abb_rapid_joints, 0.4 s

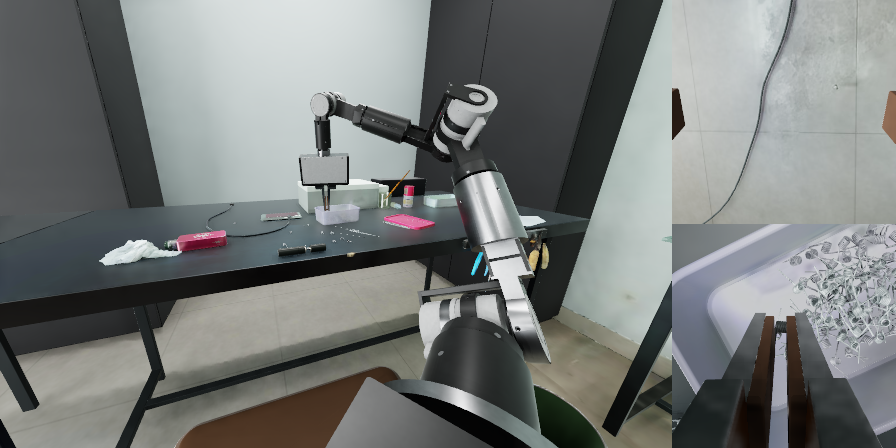R joints 62 60 -49 -58 123 107 65, 526 -620 49, 10 -21 -97, -83 -55 3, 4. L joints -44 39 4 -116 -113 100 -24, 492 471 -85, 28 4 -96, -64 -74 -21, 74. Torso joints 135. Base. Head -56 17. Camera 96 -35 208, 54 -79 -29, -83 -56 0
T_ROB_R: MoveAbsJ [62.0,60.2,-49.2,-58.3,123.5,106.8,65.3], vmax, fine, tool0;
T_ROB_R: g_MoveTo 4.1;
T_ROB_L: MoveAbsJ [-44.3,39.4,3.6,-115.8,-113.2,100.3,-24.0], vmax, fine, tool0;
T_ROB_L: g_MoveTo 74.0;
Set_torso [135.0];
Set_base [0.0,0.0,0.0];
Set_head [-56.1,17.2];

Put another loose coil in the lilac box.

T_ROB_R: MoveAbsJ [61.9,59.6,-49.4,-59.8,123.4,105.9,66.5], vmax, fine, tool0;
T_ROB_R: g_MoveTo 19.1;
Set_head [-56.0,17.2];
